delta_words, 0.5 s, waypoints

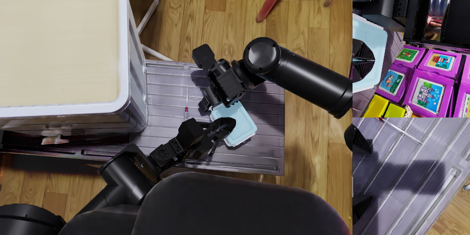R 123 824 206, -1 100 0, 86 0 50, 64. L 153 731 120, 83 33 44, 51 -17 -84, 0. Camera 832, 0 98 19, 100 0 0

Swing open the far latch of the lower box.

R right 4 up 18 near 3 tipright 1 open 14 L left 2 down 4 near 1 tipnear 1 tipleft 1
